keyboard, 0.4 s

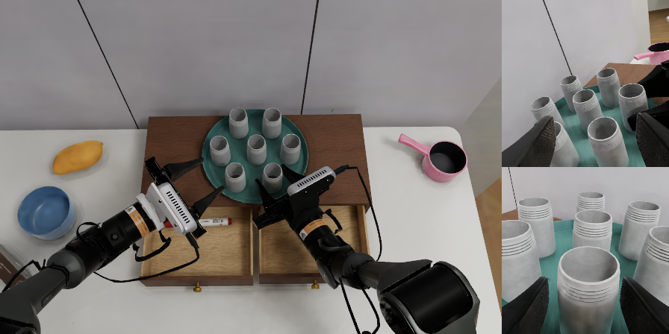R 30 837 377, -50 20 84, 86 -1 51, 54. L -91 751 341, 77 14 62, 58 22 -78, 57. Camera 969, -1 90 43, 100 2 0

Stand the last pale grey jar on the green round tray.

R> d15 r23 s23
